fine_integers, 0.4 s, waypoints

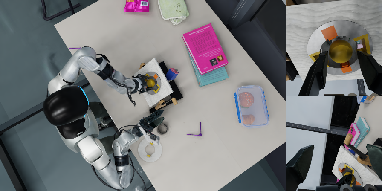R 307 -165 216, 100 3 2, 2 -17 -99, 83. L 352 1 149, 67 -6 -74, 16 99 6, 45. Camera 157 -260 1229, 12 20 -97, 85 -53 0
30716,-16541,21638,-13343,10859,-13203,8310,35177,71,14850,2192,23904,35,4530

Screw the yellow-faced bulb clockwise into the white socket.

30717,-16541,21641,-13342,10856,-13205,8316,35057,-560,15359,-5547,23482,-3193,4514
